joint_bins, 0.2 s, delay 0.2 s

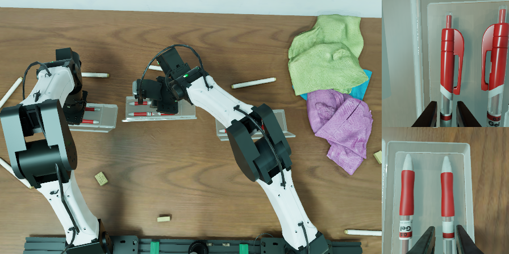R joints 36 144 111 -33 -25 -53, 419 141 18, 6 56 -82, 99 4 11, 17. L joints 11 124 84 -54 -15 -74, 363 374 21, -11 26 -96, 99 -5 -13, 17. Camera 37 40 930, 32 -2 -95, 1 -100 2

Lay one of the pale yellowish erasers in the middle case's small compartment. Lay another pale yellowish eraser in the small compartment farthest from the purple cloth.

130 112 147 90 126 147 44 128 110 134 108 133 149 44
